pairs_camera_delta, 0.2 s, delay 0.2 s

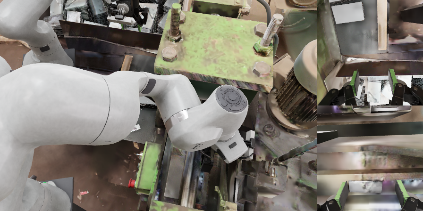R 148 150 842, 0 48 88, -20 86 -47, 88. L -105 -302 1029, 1 49 87, -98 -15 9, 59. Camera 974, 0 -49 -87

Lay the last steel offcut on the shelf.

R: position x=+1 y=+1 z=+7 rotation rx=-0.2 ry=-0.3 rz=+0.4 | L: position x=+0 y=+0 z=+0 grip=+1
